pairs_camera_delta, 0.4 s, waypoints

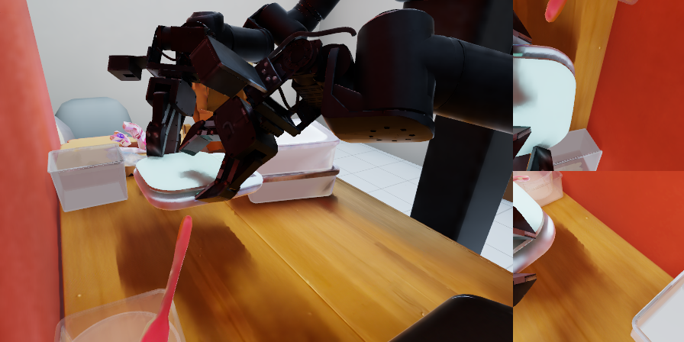R -162 -33 551, -15 98 -13, 17 16 97, 35. L -87 5 455, -75 56 36, -36 -79 50, 78. Camera 341, 2 -91 -41

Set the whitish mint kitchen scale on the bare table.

R: position x=+4 y=+59 z=+20 rotation rx=-0.4 ry=-0.6 rz=-0.6 grip=-2 | L: position x=-1 y=+55 z=+35 rotation rx=+0.9 ry=+0.7 rz=+0.3 grip=-3
